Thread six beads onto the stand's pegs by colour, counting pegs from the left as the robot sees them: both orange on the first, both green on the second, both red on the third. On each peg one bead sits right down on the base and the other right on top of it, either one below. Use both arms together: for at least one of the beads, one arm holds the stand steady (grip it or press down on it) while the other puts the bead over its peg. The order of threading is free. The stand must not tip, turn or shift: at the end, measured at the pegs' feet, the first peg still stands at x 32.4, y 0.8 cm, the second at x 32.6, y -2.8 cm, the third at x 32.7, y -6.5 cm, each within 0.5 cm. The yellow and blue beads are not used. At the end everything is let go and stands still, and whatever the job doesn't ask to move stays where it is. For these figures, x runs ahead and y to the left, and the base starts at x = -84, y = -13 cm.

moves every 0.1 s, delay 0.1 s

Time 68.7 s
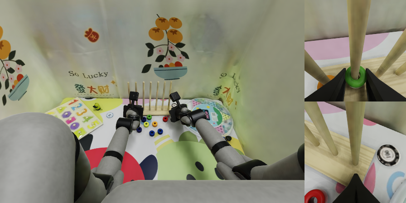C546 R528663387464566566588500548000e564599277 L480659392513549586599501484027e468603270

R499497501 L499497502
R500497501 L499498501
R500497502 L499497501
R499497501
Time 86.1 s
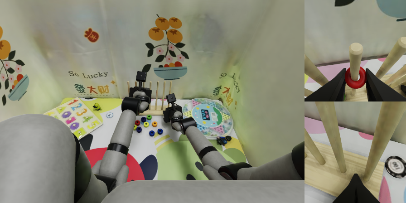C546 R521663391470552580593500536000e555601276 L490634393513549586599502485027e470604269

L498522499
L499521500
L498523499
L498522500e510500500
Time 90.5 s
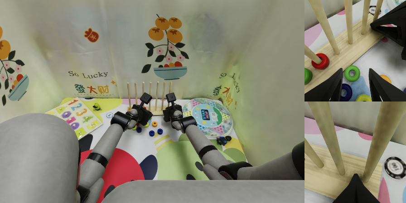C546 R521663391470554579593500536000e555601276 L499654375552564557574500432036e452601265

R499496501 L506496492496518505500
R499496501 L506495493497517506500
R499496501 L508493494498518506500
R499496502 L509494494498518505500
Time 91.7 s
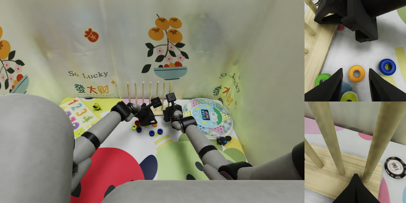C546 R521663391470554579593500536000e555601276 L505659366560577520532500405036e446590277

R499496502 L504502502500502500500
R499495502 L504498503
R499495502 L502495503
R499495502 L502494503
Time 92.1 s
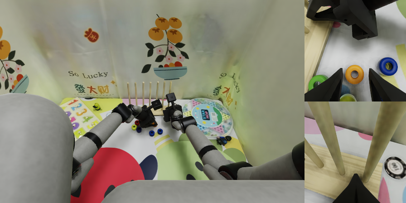C546 R521663391470554579593500536000e555601276 L505661366560577519530500405036e447590277

R499496502 L502494503
R499496502 L502494503
R499496502 L502494503
R499496501 L502494503
R499496501 L502495502
R499497501 L502497501
R499497501
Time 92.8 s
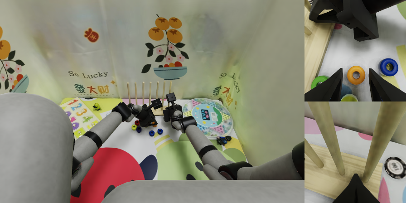C546 R521662391470554579593500536000e555601276 L506660367561577519530500405036e448590278

R499497501
R499496501
R499496501
R499497501
R499497501
R499497501
R499497501 L499505499500500500506
R499496501 L498511499500500500506
R499497501 L497514499
R499498500 L498513500
R499498500 L498508500
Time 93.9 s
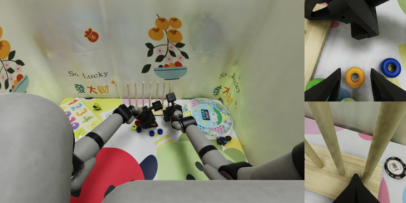C546 R521662391470554579593500536000e555601276 L506664366561577518528500404041e449590278

R499498500 L498504500
R499498500 L498502500500499500495
R499498500 L497502500500499500495
R499498500 L497501500500499500492
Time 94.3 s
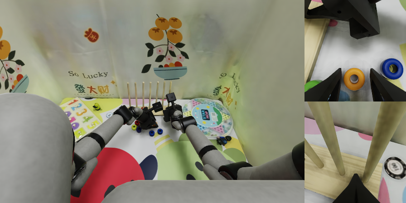C546 R521662391470554579593500536000e555601276 L507665366561577518528500404036e450590279

R499498500 L497501500500499500492
R499498500 L497501500500499500492
R500498501 L497501500500499500492
L497501501500499500492
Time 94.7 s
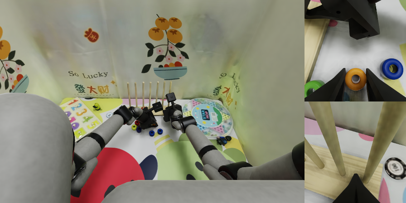C546 R521662391470553579593500536000e555601276 L507665366561577518528500404027e450590279

L497501501500499500492
L498501500500499500495
L498501500500499500506
R500498500 L498491499
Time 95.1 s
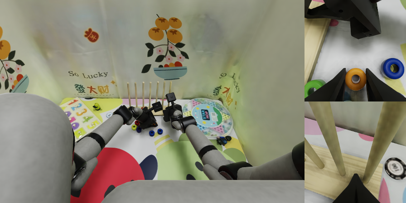C546 R521662391470553579593500536000e555601276 L506665366561577518528500404027e449590278

R500498500 L498480499
L498475500
L498477499
L498487498
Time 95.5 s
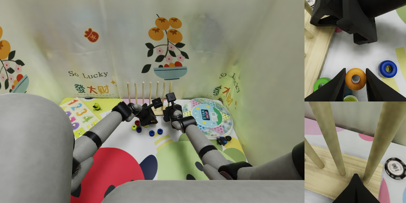C546 R521662391470553579593500536000e555601276 L506656367561577520529501404027e447589277

L498496499
L498500498
L499500498
L499501498
L499501498
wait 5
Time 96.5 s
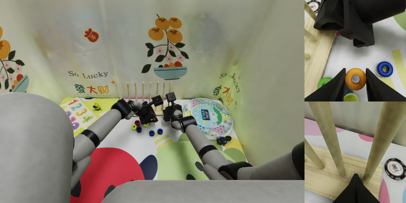C546 R521662391470553579593500536000e555601276 L506655367561577520529501404027e445588277

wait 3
L495490503500495500500
L489480506500490500500
L485470511502487500500
L481468513502485500500
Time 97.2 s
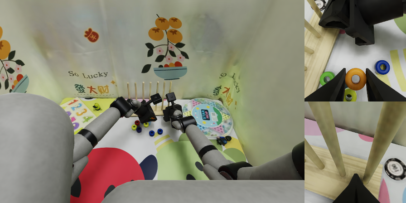C546 R521662391470553579593500536000e555601276 L503649368559577525539500408027e443588276

L484477509501488500500
L486477508501488500500
L483473509501485500500
L485474510501487500500
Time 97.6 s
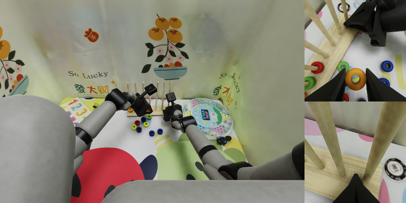C546 R521662391470553579593500536000e555601276 L497638371553577536556500417027e440588274

L485474510501488500500
L485472510501486499500
L487473511502488499500
L489473509502488499500
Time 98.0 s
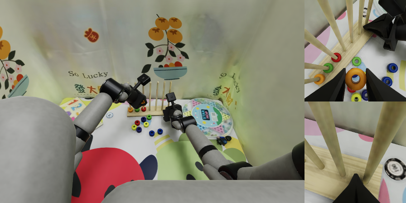C546 R521662391470553579593500536000e555601276 L490628375546577545570501428027e441589274

L485471509501485500500
L487472510502487500500
L488472510502488499500
L485468511501486499500
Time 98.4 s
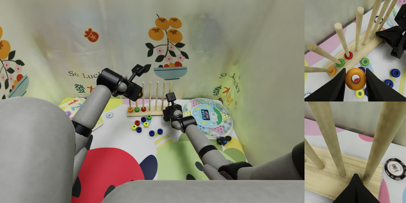C546 R521662391470553579593500536000e555601276 L485620377537577552582500442027e444590275

L486471511502487500500
L489472516502489499500
L486474519502489499500
L484474520503490500500
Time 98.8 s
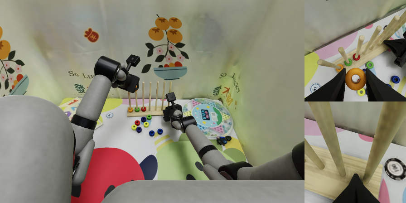C546 R521662391470553579593500536000e555601276 L480610382529576558590499456027e448590279

R500501499 L488486518502494501500
R501502498 L489496517501497501500
R501503498 L489498515
R501504497 L492495514
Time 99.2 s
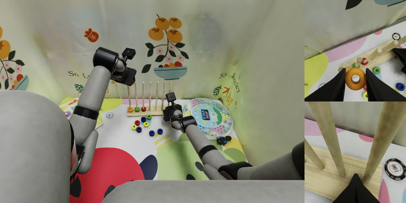C546 R521662391469553579593500536000e555601276 L476609387525577559592500461027e450587283

R502504497 L493494512e495490506
R502505497 L494496508e494492503
R501505497 L492498505
R501506496 L492502503
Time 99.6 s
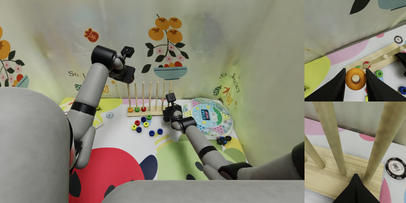C546 R521663391469553579593500536000e555601276 L475608390525576559592500461027e449585284

R502506496 L492504503
R503505497 L494504502
R503505497 L495502501
R503505497 L497500501
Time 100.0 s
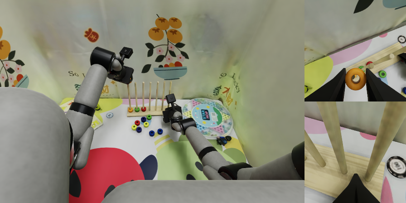C546 R521663391469552580593500536000e555601276 L473609390525576560592501461027e448585284

R502504497 L497499502
R502505497 L497499502
R502504498 L497499502
R503505497 L497499502
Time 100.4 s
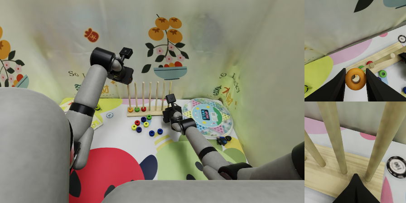C546 R521663391469551580593500536000e555601276 L473610390525576560592501461027e448585284

R503504497 L497498502
R503504497 L498499501
R502504497 L498499500
R502503498 L498499500
R502503498 L498499501
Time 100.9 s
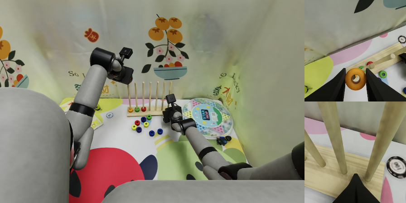C546 R521663391469551580593500536000e555601276 L473610390525576560592501461027e448585284

R502504497 L498498501
R502504497 L498498501
R502504497 L498498501
R502504497 L497498502
R502504498 L495498503
R502503498 L496498502
R502503497 L497497501
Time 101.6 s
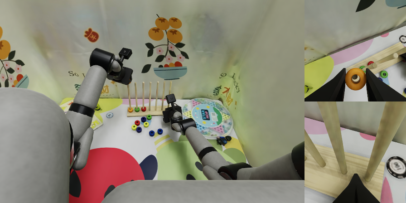C546 R521663391469551580593500536000e555601276 L472611390524576560592501462027e448585284

R501503497 L499496501
R502503498 L499496501
R502503498 L499496501
R502503497 L499496501
R502503498 L500497501
R502503498 L501497501
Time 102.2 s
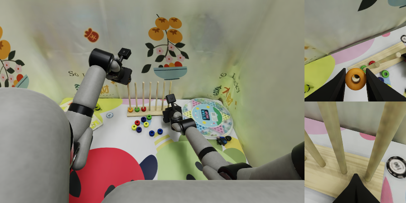C546 R521663391469551580593500536000e554601276 L471610391524576560592501462027e448585284

R502503498 L501497501
R502503498 L501497501
R502503497 L501497501
R502503498 L501497501
R501503498 L501498501
R502503498
R501503498
R501503498
R502503498
R501500499 L502501499
R500498500 L505502499
R501499500 L505502498
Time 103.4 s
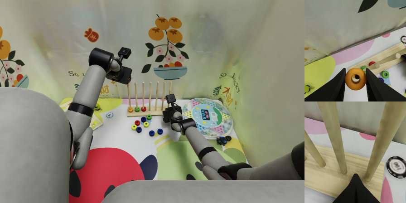C546 R521663391469552580593500536000e554601276 L472610391524576561592501462027e448585284

L502501499
L501502498
L501502498
L501502498
L501503498
L501503498
L501502499
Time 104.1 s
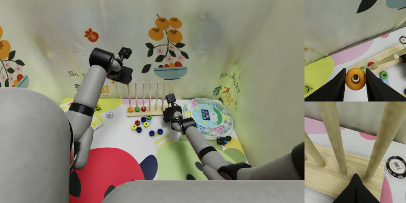C546 R521663391469552580593500536000e554601276 L472610391525576560592501462027e448585284

hold
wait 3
L498501500
L496503500
L496503500
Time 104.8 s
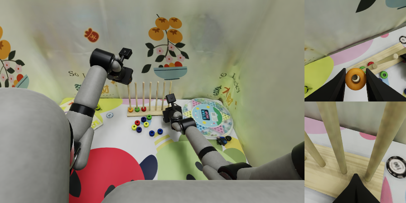C546 R521663391469552580593500536000e554601276 L473610391525575561592501461027e448586284

L497503499
L497502499
L498501500
L498500500
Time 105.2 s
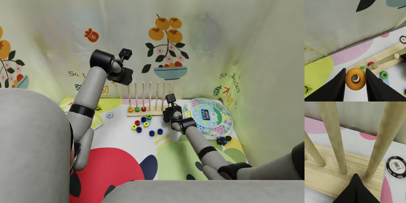C546 R521663391469552580593500536000e555601276 L472611391524576561592501462027e448586283

L498500500
L498500500
L498500500
L498500500
L498500500
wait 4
L501499500
L502498500
L502501500
L501504500
L501507499
L501506499
L501503499
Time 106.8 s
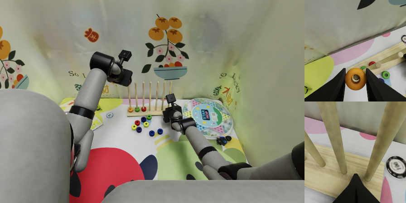C546 R521663391469552580593500536000e555601276 L472613391525576561592501462027e448587283

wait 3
L502499500
hold
R500499499 L501503500500500500509
R500499498 L501507500
R499499498 L501510500501498499500
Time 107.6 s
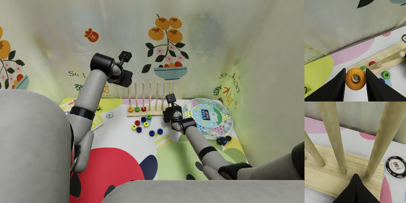C546 R521663390469552580593500536000e555601276 L472615391525575561592501461028e449588282

L501511500503497498500
L501511500505495497500
L499510500506494497500
L501507501508494497500
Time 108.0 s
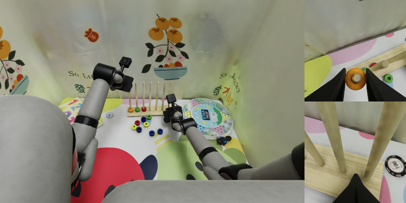C546 R521663390470552580593500536000e555601275 L472621391523571566594501467028e452593278

L500507501508494497500
L499508500508493497500
L500508500508493497500
L500508500507493497500
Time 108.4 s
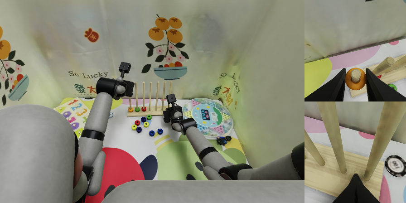C546 R521663390470552580593500536000e555601275 L472625391518562576597501476028e457599272

L500508500507494497500
L500509500508494498500
L499512499507494498500
L500517498505494498500
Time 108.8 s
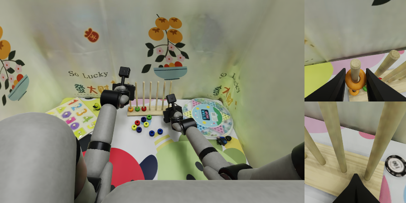C546 R521663390470552580593500536000e555601275 L472627392513552585599502484028e462604267

L500521498504495498500
L499525498501498499500
L499527497
L498525499
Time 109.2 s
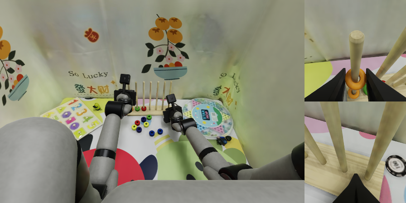C546 R521663390469552580593500536000e555601275 L471637391509549587599502488028e465605265

L499521500
L499520501
L499519502
L499511502
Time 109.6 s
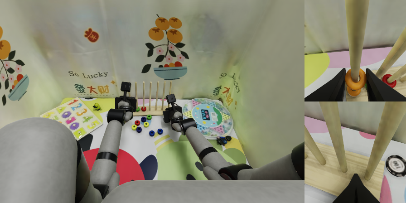C546 R521663390469552580593500536000e555601275 L471647391509549586599502489028e466606265

L499507502
L499507504
L499509503
L499502503
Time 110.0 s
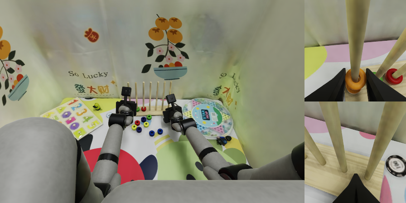C546 R521663390469552580593500536000e555601275 L471653391509550586599501489028e467605266

L499499504
L499500505
L499502504
L499501504
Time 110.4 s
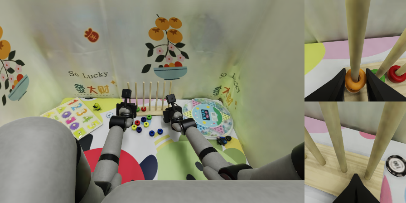C546 R521663390469552580593500536000e555601275 L471656391509550586599501489028e467605267

L499500505
L499500505
L498498504
L499498502
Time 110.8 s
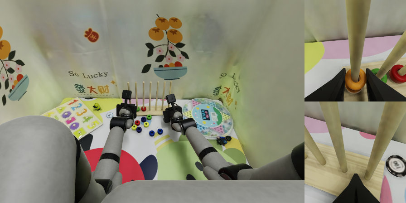C546 R521663390469552580593500536000e555601275 L471657391509549587599501489028e468605267

L499498501
L499498501
L499497502
L499497502
L499497502
L499497502
L499498501
L499498501
L499497502
L499497502
L499497502
R500495503 L499497502500500499514
R499491505 L499497502500500499508
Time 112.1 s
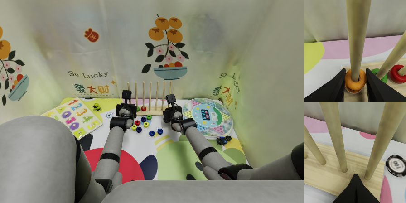C546 R521663390469553579593500536000e555601275 L471657391509549587599501488033e468605266

R499491505 L498491490
R499492504 L497485478
R499492504 L502490471492502501500
R499491504 L511500467483505502500
